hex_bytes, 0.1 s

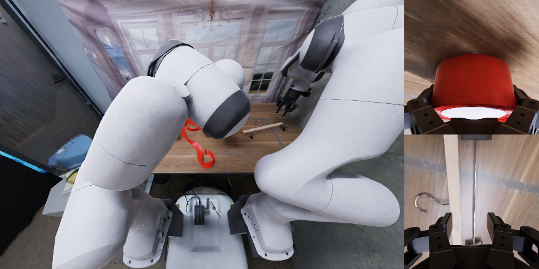R 530 474 641, -21 96 -15, 26 -10 -96, 42. L 33 612 630, -47 70 53, -75 0 -66, 76. Camera 636, -1 73 68, 100 2 0

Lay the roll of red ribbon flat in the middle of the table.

80080080080080080082C8008008007FC8077F7000
